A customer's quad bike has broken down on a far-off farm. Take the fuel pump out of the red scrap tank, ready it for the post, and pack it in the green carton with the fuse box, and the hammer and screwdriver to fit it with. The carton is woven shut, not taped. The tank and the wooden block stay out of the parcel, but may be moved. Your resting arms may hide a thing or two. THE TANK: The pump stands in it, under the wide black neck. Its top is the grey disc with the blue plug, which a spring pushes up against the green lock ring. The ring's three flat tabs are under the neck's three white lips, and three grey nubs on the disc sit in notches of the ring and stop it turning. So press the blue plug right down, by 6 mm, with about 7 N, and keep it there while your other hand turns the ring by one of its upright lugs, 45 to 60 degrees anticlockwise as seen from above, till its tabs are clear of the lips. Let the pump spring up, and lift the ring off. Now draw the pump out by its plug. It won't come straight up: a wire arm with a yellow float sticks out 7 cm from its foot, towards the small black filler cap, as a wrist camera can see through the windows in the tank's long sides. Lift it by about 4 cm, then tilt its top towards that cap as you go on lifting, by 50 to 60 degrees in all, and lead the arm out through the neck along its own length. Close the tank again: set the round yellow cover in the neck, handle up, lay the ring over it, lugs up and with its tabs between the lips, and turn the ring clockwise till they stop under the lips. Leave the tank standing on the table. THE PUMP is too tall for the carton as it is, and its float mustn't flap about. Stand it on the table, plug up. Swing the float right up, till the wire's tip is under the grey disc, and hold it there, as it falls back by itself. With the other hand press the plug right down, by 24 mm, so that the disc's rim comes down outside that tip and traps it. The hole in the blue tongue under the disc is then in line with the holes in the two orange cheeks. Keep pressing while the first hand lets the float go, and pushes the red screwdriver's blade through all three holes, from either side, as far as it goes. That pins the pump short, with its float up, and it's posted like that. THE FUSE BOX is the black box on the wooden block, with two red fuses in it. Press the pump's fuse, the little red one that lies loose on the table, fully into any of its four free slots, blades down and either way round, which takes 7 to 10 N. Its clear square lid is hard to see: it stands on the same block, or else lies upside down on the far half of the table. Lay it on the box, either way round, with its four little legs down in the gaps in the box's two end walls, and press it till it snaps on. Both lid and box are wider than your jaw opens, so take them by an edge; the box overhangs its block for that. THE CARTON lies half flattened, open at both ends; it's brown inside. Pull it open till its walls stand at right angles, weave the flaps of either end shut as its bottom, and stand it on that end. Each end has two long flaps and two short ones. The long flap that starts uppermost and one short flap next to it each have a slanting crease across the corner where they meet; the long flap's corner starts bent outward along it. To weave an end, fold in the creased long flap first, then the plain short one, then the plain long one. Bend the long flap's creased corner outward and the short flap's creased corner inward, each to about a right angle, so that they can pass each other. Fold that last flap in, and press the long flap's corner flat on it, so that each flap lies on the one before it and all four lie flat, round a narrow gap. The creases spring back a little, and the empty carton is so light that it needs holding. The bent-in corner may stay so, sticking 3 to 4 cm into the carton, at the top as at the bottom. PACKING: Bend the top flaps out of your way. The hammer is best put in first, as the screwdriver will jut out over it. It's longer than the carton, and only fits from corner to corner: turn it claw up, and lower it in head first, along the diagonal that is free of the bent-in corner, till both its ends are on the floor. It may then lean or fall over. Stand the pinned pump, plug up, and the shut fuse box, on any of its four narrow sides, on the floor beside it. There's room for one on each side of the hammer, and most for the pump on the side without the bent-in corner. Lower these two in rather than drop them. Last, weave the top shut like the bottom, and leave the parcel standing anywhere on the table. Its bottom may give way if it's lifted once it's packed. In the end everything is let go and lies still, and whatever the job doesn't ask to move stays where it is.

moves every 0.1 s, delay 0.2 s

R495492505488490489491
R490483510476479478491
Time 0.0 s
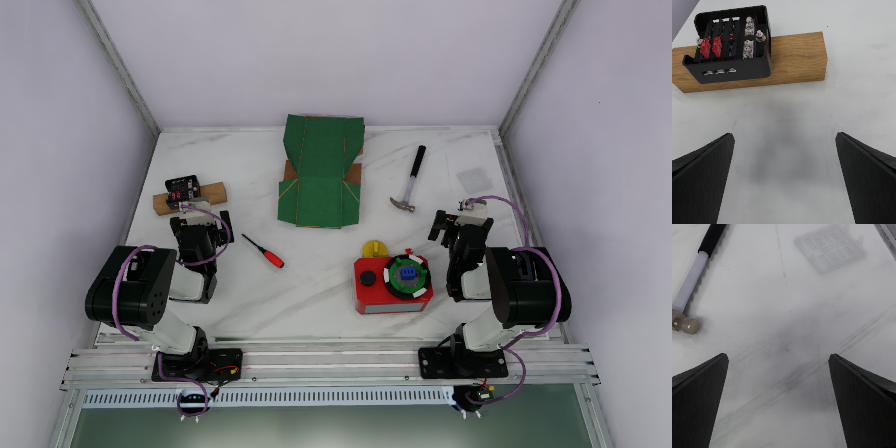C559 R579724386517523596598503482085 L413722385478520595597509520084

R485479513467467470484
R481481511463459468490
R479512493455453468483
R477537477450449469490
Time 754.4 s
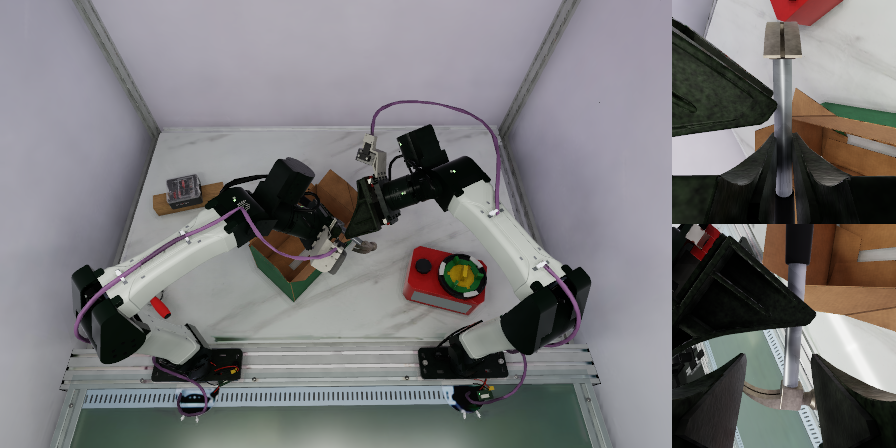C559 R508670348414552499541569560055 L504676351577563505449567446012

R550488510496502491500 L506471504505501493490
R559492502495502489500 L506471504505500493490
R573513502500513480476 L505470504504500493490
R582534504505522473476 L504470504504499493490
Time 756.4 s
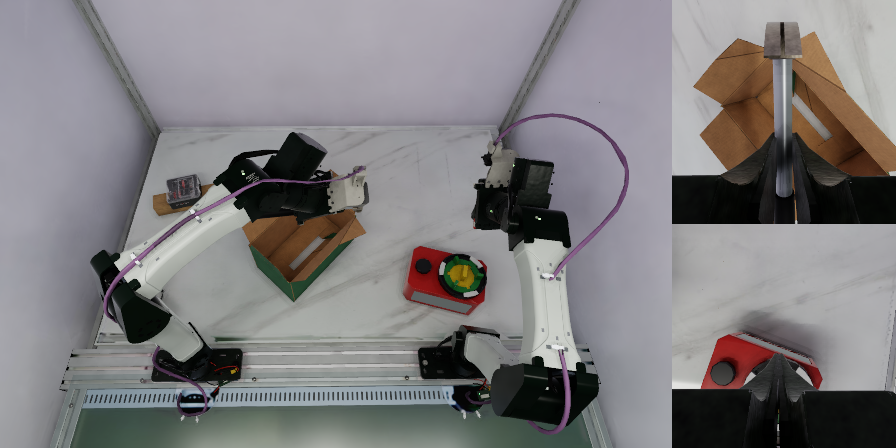C559 R576682366491568573600505507000 L495675363558575533513532406012

R517513500494508494500 L483488529494455486490
R516513500494508494500 L484488528496455485490
R516513500494508494500 L483488528498455485490
R516513500494508494500 L484488528499456485490
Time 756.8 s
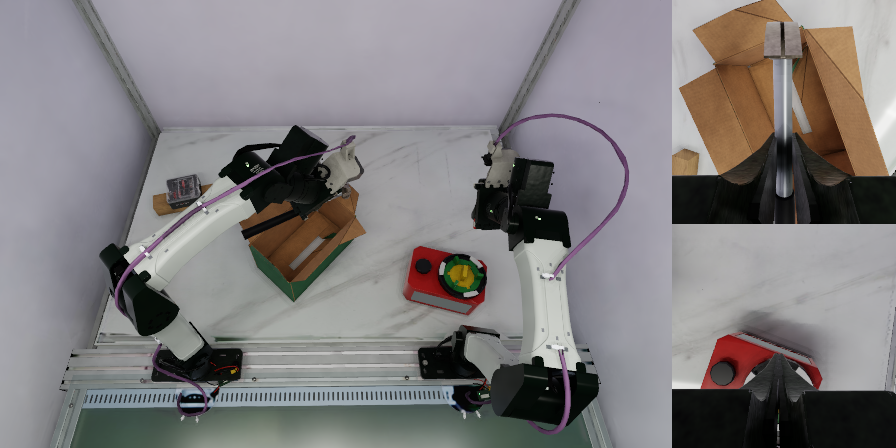C559 R576682366491568573600505507000 L490677369546577544549520415012

R517513500494508495500 L485487529501457485490
R517513500494508495500 L484487530502458484490
R515512500495507495500 L483487529503459485490
R514512500495507495500 L483486528504460485490
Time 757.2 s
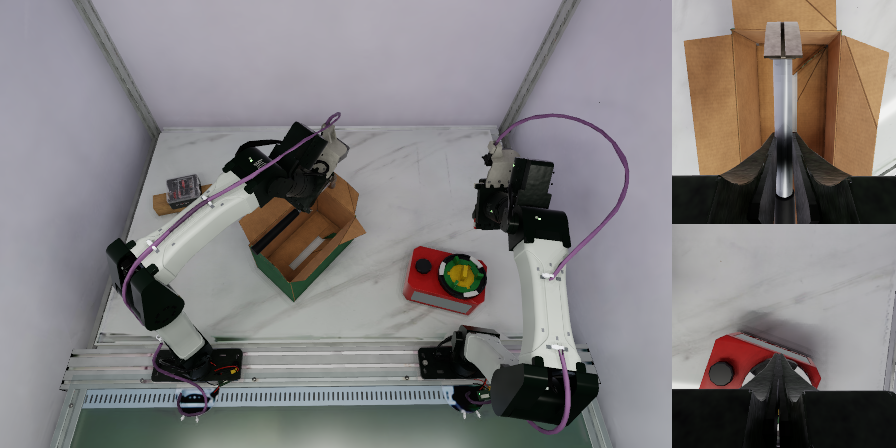C559 R576682365492568573600504506000 L486679373533578553577510437012

R514512500495507495500 L488484523506469488490
R514512500495507495500 L492483519507479491490
R513512500495506496500 L494482515508486493490
R513512500495506496500 L496481514508491494490
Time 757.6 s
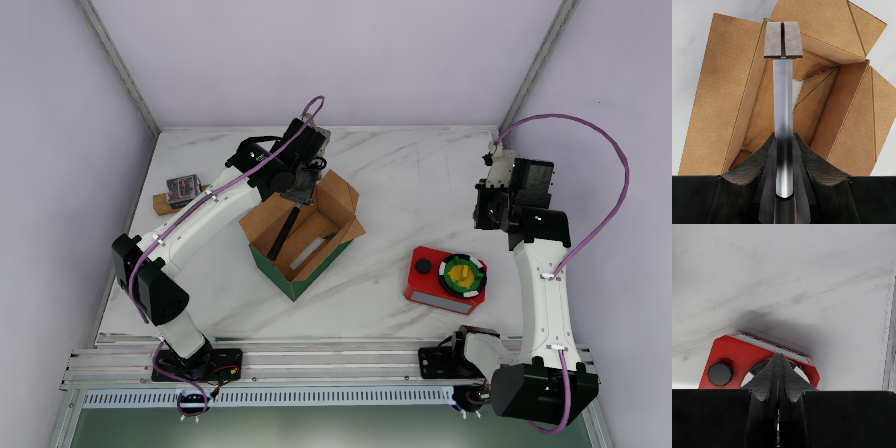C559 R577682366493568573600504506000 L483681377522578559593502463012

R513512500495506496500 L496481514508492495490
R513512500495506496500 L496481513508493495490
R513512500495506496500 L496481513508494496490
R513512500495506496500 L495482513508494496490
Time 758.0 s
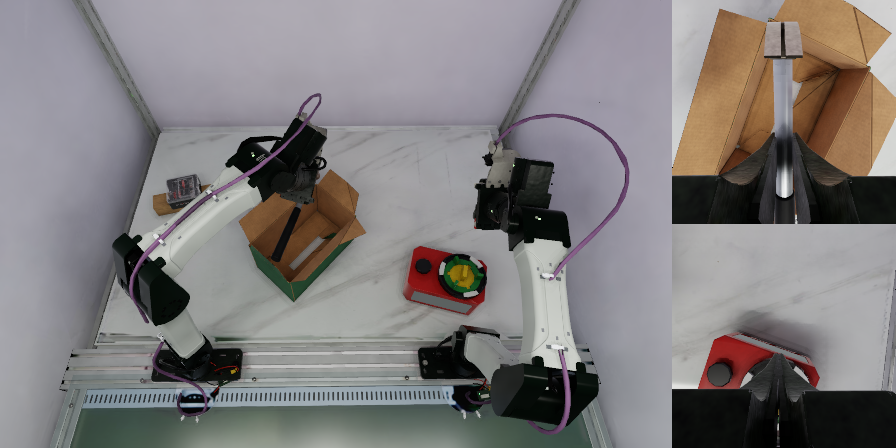C559 R577682366493568573600504506000 L482681378520578560595500467012

R512511500495506496500 L496482513508494496490
R509508500496505497500 L496482513508494496490
R506504499498503498500 L495482513508494496490
R503501499 L496482513508494496490
